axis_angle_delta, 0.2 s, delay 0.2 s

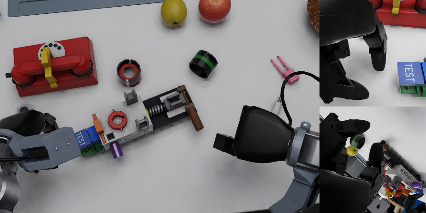R 221 -134 87, 35 -1 -94, 12 99 4, 26, tips 4 66 127, 3 100 122, -41 42 60. L 238 214 42, -34 -31 -89, -94 17 30, 35, tips 5 -63 120, 0 -112 126, -40 -49 61. Camera 54 30 776, 34 -3 -94, -8 -100 0

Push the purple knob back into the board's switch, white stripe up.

right position: 0.0 0.0 0.0; rotation: -0.34 0.32 0.89 0.1; gripper: 3.2; thumb: 0.0 0.0 0.0
left position: 0.5 -1.1 -0.8; rotation: -0.08 0.37 0.93 18.9; gripper: 3.1; thumb: 0.0 0.0 0.0; index: 0.0 0.0 0.0; middle: 0.0 0.0 0.0
